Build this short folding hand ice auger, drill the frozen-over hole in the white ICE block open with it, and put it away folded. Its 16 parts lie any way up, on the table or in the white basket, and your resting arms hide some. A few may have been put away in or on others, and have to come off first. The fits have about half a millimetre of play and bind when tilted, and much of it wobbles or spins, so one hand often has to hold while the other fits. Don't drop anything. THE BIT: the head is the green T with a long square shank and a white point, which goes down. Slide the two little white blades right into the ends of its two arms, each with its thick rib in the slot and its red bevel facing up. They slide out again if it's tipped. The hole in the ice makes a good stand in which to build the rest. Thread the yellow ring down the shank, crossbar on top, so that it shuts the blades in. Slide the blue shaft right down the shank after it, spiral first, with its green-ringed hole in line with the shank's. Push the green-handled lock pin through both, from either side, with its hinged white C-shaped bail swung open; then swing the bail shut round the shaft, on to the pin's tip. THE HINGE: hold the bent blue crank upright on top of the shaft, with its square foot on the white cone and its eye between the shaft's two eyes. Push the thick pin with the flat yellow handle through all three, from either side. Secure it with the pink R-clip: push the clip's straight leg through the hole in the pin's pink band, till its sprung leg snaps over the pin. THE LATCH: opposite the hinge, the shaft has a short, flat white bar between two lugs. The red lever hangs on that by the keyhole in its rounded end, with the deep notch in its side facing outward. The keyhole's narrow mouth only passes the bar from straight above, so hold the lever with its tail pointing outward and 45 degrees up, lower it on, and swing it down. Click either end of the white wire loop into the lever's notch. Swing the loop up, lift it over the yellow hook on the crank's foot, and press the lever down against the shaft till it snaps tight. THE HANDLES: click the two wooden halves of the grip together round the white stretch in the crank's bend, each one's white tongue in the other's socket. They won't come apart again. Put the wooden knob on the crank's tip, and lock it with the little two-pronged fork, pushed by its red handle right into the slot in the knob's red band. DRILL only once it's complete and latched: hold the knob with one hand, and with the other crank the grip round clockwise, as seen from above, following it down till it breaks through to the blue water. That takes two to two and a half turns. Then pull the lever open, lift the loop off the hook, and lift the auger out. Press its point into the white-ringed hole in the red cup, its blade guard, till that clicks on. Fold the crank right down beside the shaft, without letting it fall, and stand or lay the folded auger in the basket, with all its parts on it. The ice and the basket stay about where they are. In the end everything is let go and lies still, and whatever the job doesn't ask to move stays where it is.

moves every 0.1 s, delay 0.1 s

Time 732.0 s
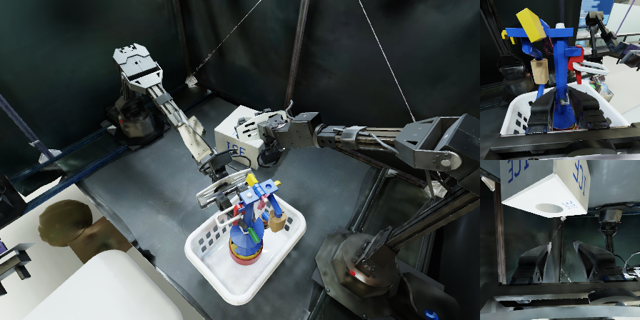C547 R508616398466544583409507459046 L510624309553510416415500447018

L502498503
L502497503
L502497502
L502497502
L502497502
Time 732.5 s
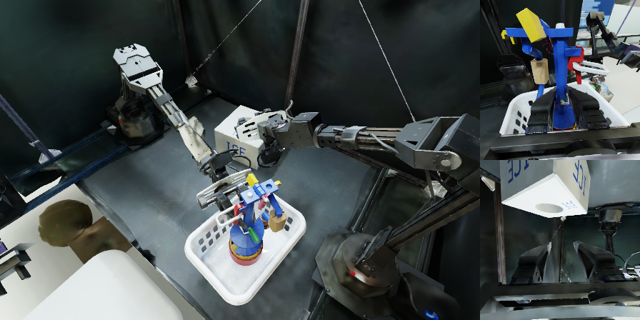C547 R508616398466544583409507459046 L510624309554509416416499446018

L501499502
L502498501
L501497500
L500498500
L500497500
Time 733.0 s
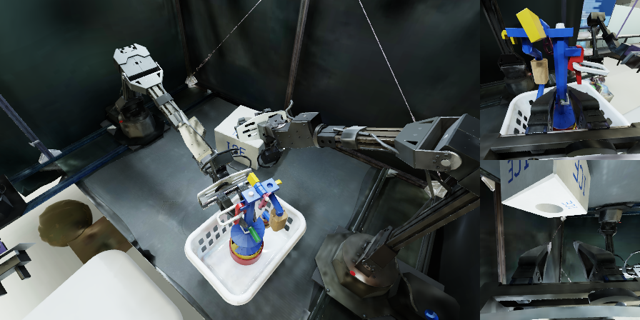C547 R508616398466544583409507459046 L510624310554509416416499446018

L500498500
L500497500
L500497500
L500497500
L500497500
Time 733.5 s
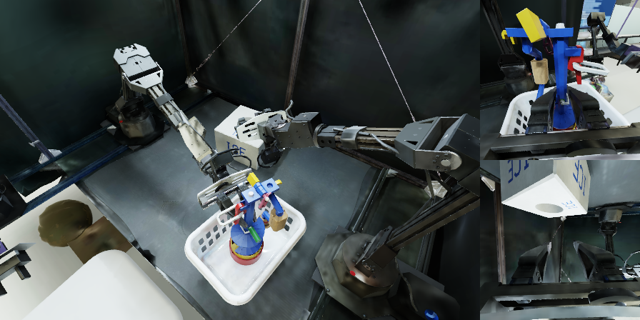C547 R508616398466544583409507459046 L510624310554509416416499446018

L500497500
L500497500
hold
hold
hold
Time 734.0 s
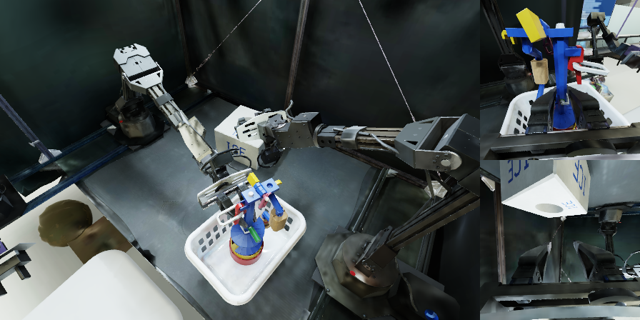C547 R508616398466544583409507459046 L510624310554509416416499446018

hold
hold
hold
hold
hold
